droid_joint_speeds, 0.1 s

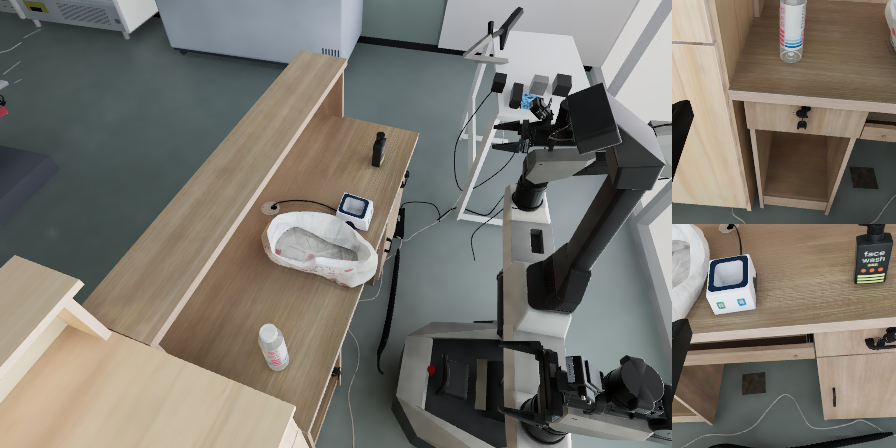R joints 0 10 -7 2 -2 8, 138 -335 305, 98 -4 -22, -7 -99 -14, 105. L joints 0 0 -2 1 1 -1, 125 329 301, 99 1 -11, 1 -100 3, 105. Camera 355 597 982, 16 -60 -78, -97 -25 -1

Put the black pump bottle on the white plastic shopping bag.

[0.11, 0.60, -0.04, -0.48, -0.13, -0.03, 0.00, 0.00, 0.00, 0.00, 0.00, 0.00, 0.00, 0.00]
